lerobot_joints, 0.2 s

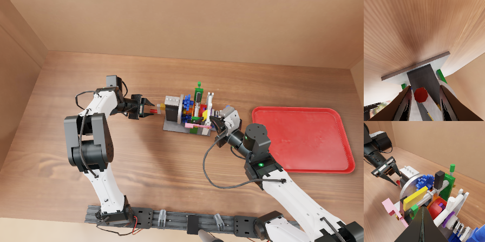R joints 25 74 34 23 -19 -6, 339 -38 208, 70 66 -28, 69 -72 0, 0. L joints 10 122 82 -43 47 -71, 428 205 62, 23 -71 -66, 93 -5 37, 35. Camera 36 57 868, 40 1 -92, 7 -100 2
{"right_j1.pos": 24.6, "right_j2.pos": 73.7, "right_j3.pos": 34.1, "right_j4.pos": 22.6, "right_j5.pos": -18.5, "right_j6.pos": -5.7, "right_grip.pos": 0, "left_j1.pos": 9.8, "left_j2.pos": 121.7, "left_j3.pos": 82.5, "left_j4.pos": -43.3, "left_j5.pos": 47.1, "left_j6.pos": -70.5, "left_grip.pos": 37}

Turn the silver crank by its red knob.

{"right_j1.pos": 24.6, "right_j2.pos": 73.7, "right_j3.pos": 34.1, "right_j4.pos": 22.6, "right_j5.pos": -18.5, "right_j6.pos": -5.7, "right_grip.pos": 0, "left_j1.pos": 8.9, "left_j2.pos": 121.3, "left_j3.pos": 81.0, "left_j4.pos": -42.5, "left_j5.pos": 46.7, "left_j6.pos": -71.7, "left_grip.pos": 36}
